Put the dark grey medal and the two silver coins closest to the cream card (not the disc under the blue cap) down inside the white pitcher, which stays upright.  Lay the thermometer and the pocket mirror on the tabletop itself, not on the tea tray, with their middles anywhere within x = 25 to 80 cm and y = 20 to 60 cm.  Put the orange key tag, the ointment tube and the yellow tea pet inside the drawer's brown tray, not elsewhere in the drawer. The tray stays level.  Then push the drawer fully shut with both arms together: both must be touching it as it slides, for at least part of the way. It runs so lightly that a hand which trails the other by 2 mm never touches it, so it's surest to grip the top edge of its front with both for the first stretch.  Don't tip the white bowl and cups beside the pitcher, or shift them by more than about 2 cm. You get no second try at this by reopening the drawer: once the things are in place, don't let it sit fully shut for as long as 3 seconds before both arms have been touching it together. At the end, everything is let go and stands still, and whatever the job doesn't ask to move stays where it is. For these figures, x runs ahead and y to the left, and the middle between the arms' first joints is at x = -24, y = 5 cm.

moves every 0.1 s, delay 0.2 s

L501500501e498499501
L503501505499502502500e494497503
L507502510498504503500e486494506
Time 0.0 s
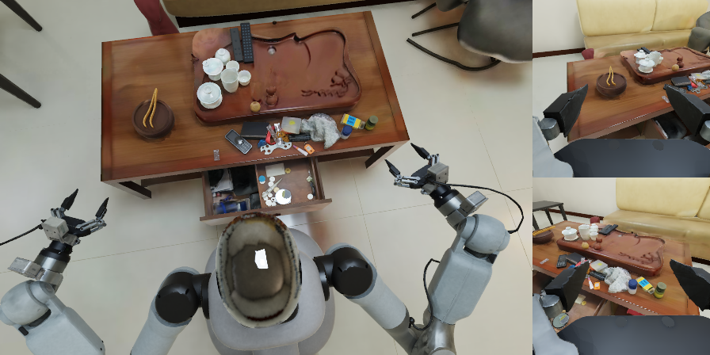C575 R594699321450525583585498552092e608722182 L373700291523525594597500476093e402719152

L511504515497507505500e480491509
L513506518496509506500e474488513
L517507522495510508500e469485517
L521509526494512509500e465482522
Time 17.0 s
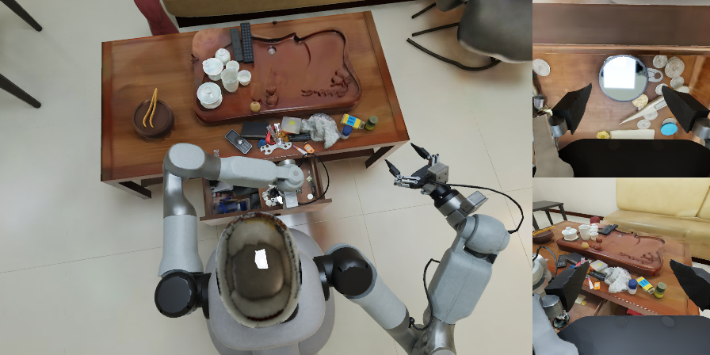C575 R594699321450525583585498552092e608722182 L517809307500600500401500486085e435697309

L502511500
L502508500
L501504500500500500473
L501501500500500500473
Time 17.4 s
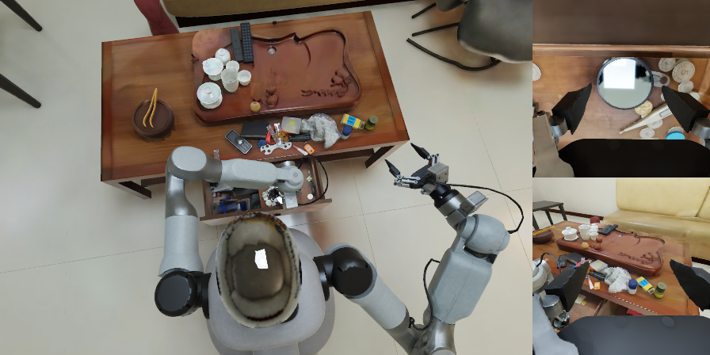C575 R594699321450525583585498552092e608722182 L518814307500600500401500486085e435702309

L501500500500500500480
L501500500500500500489
L501500500500500500489
L501500500500500500489
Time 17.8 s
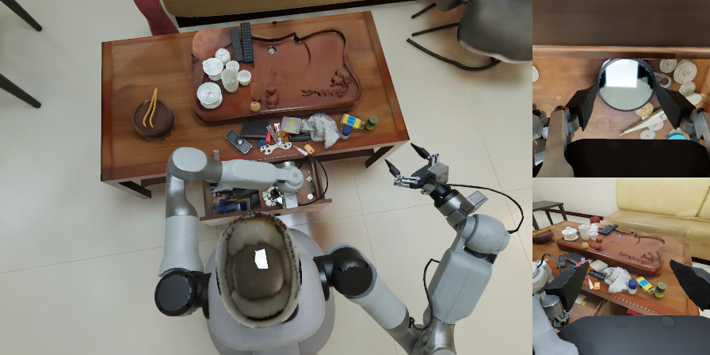C575 R594699321450525583585498552092e608722182 L518815307500600500401500486070e435703308

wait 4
L500497501
L500494501
L500481503
L500470504500499500490
L500452506
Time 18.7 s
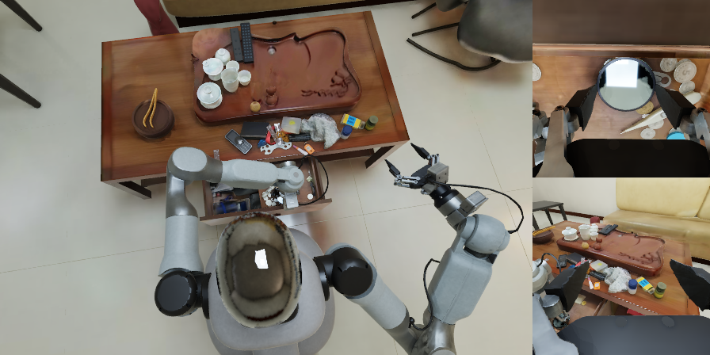C575 R594699321450525583585498552092e608722182 L518813308500600500401500486070e435702309

L499439506500498499490
L500431509
L500431509501498499490e493450498
L491434511501497500490e488446494
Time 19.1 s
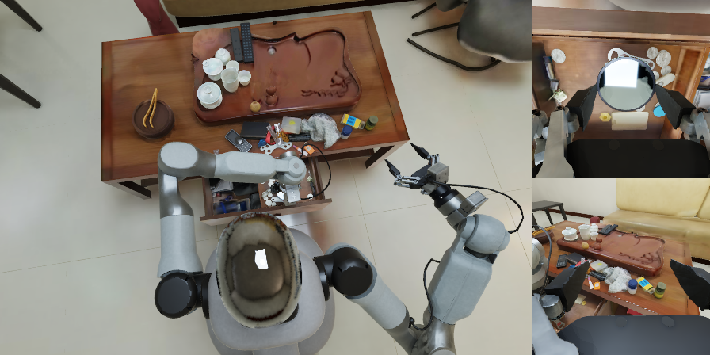C575 R594699321450525583585498552092e608722182 L517793310500600499401500484070e431692309

L481436515502496500490
L462455519501494500490
L448471520501493500490e455464479
L438487520500492500490e452467474
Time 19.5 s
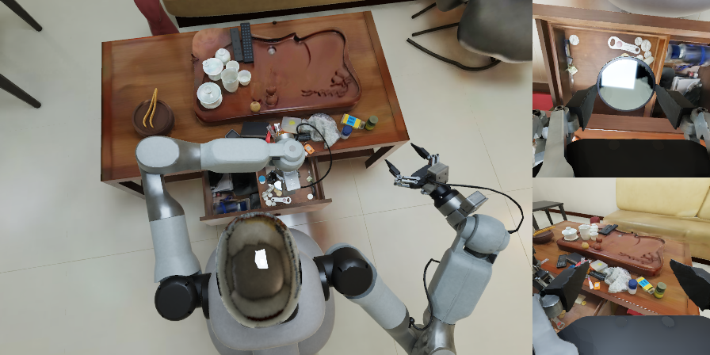C575 R594699321450525583585498552092e608722182 L512767315500600500402500478070e423674306

L436494522501492500490
L434501519500492501490
L436500519500492501490e460485470
L436499519500492500490e465482469
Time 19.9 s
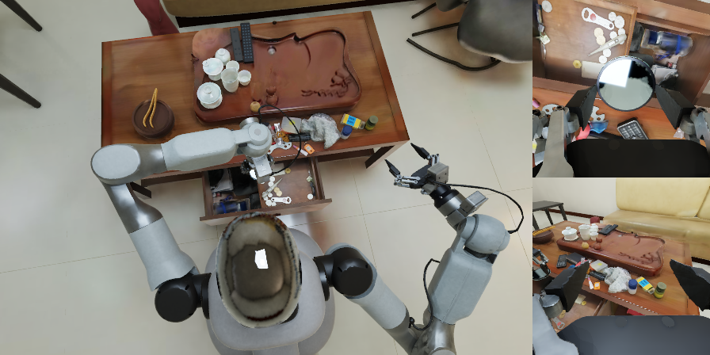C575 R594699321450525583585498552092e608722182 L487762324500600500406500467070e404665296

L435498521501491500490
L434500521500491500490
L435500521500491500490
L435499522500491500490e479492474
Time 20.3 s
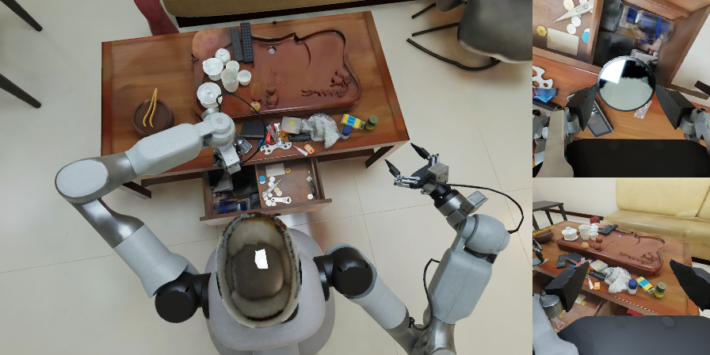C575 R594699321450525583585498552092e608722182 L461762332500600500410500457070e389661284

L435499522500491500490e484490477
L434498524501491501490
L434499523501490500490
L435502522501490500490
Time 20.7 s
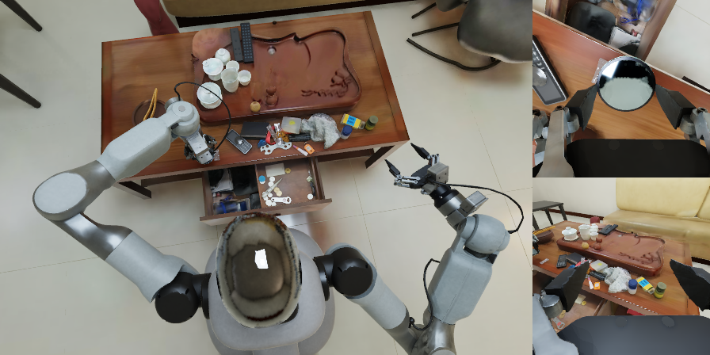C575 R594699321450525583585498552092e608722182 L435762340500600500415500447070e380661275

L434506522500490500490e494500492
L455522514500491500490e500503501
L473533510501492501490
L490531502499496500490
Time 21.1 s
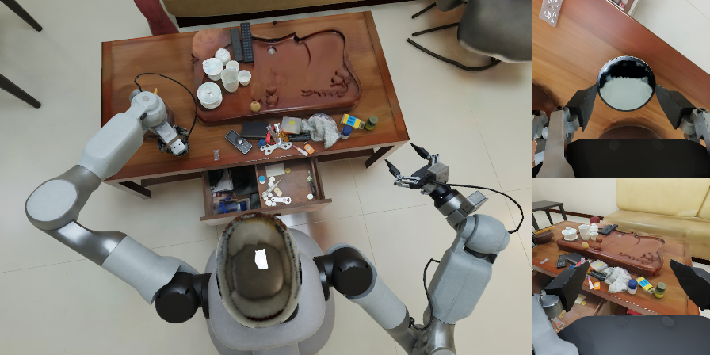C575 R594699321450525583585498552092e608722182 L410765349500600500423500437070e376663270

L496522499
L500512501
L500510500
L500506500500499500515
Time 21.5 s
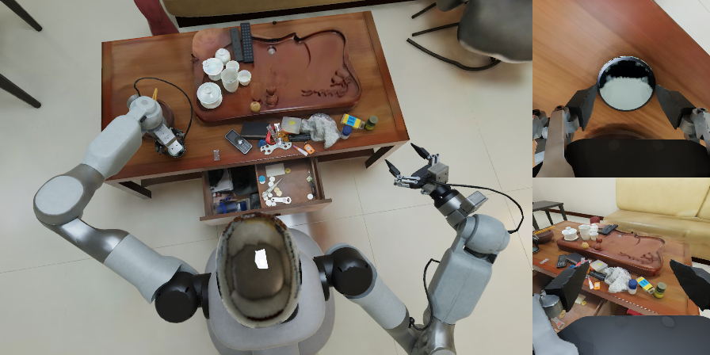C575 R594699321450525583585498552092e608722182 L405775350500600500426500433070e376666272

L500502500500499500515
L500500500501499500512
L500500500501500500505
hold
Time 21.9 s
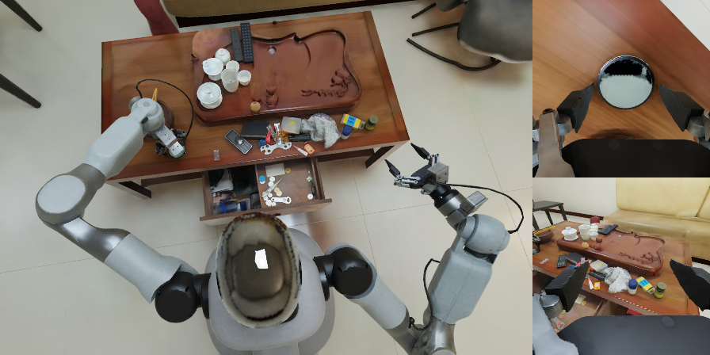C575 R594699321450525583585498552092e608722182 L405777350500600500427500432081e376667273

hold
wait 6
L500491500500502500500
L500482500500505500500
L511466497500512500460
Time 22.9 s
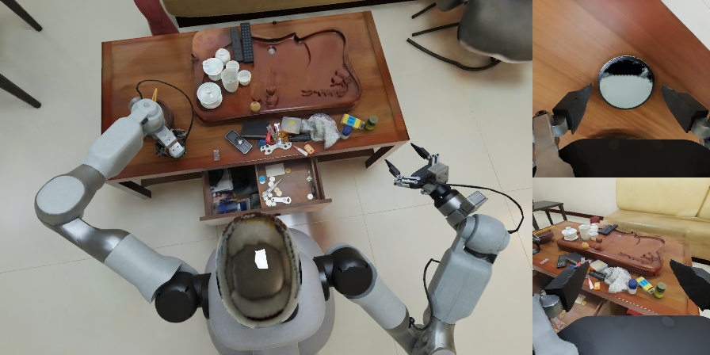C575 R594699321450525583585498552092e608722182 L405777350500600501426500433084e376666272

L522455493500519500460
L544468487500522499460
L558488481500522500473
L565500474499523500485
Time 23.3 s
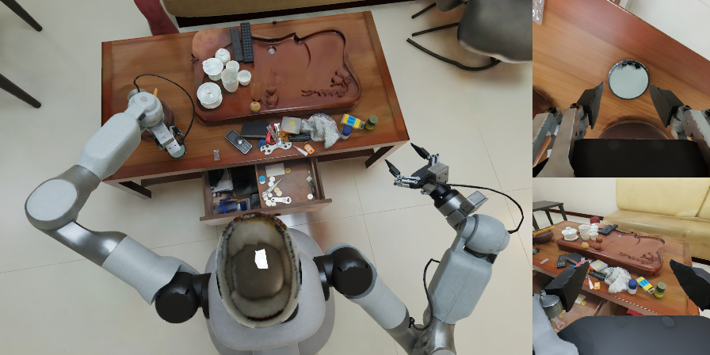C575 R594699321450525583585498552092e608722182 L411764348500600501415500448051e376661270

L566499475500523500493
L565499475500523500500e520488517
L565499475500523500500e523488520
L563500475499522500500
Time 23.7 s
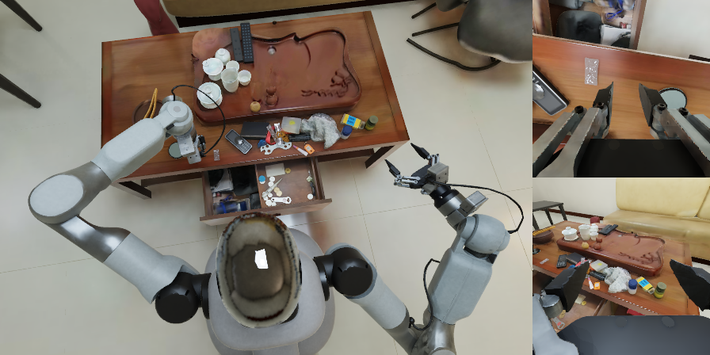C575 R594699321450525583585498552092e608722182 L436762339500600501403500477031e381657275

L563500475499522500500
L563501475500522500500
L563501475500522500500
L563501475499522500500
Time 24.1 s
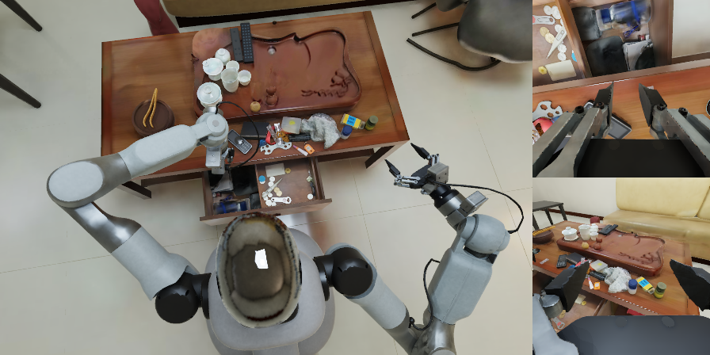C575 R594699321450525583585498552092e608722182 L462762330500600501400500508031e393653284

L563501476499522500500e539507527
L560513478500522499500e539518529
L557525479500521499500
L539544483499516500500
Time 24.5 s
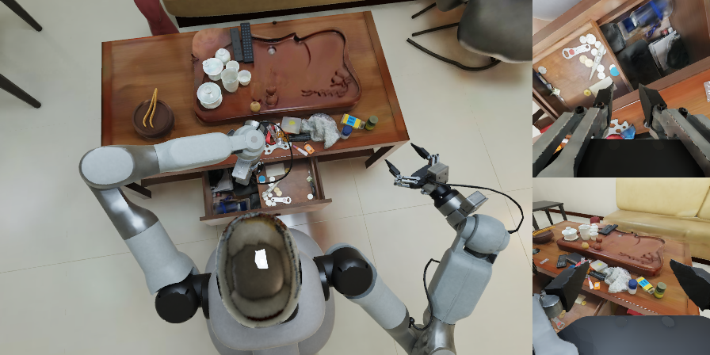C575 R594699321450525583585498552092e608722182 L487763320500600501408499539031e408655294

L524556490499512500500
L508565495498507500500e509559518
L503567496498505500500e504562513
L500559497498503500500
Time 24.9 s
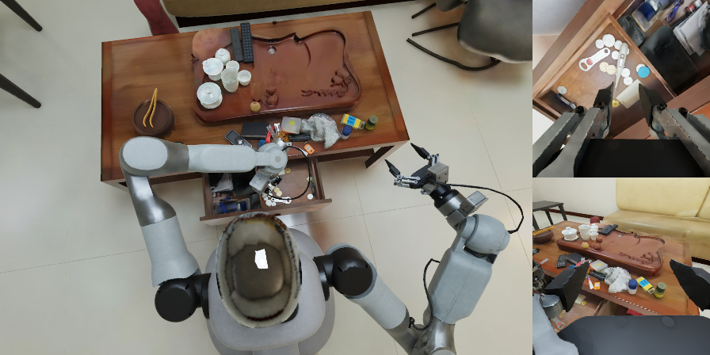C575 R594699321450525583585498552092e608722182 L501781315500600501419499558031e420668304

L501550497499503500500
L500534499
L500523498
L501510501
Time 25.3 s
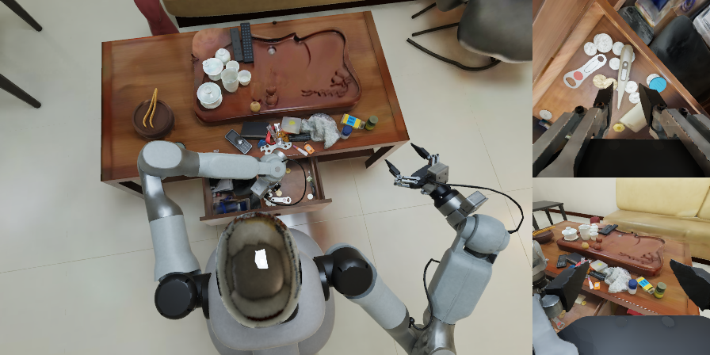C575 R594699321450525583585498552092e608722182 L501803314500600501422500563031e421686307

L501504500
hold
hold
hold
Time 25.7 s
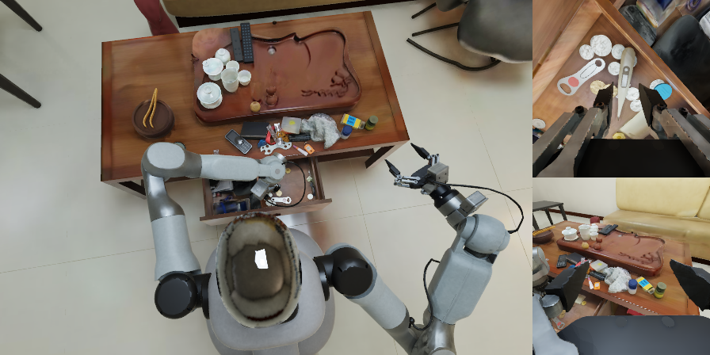C575 R594699321450525583585498552092e608722182 L501807314500600500422500563031e422690307

L501506499
L501511499
L500514499
L500514500
L500512500
L500509500
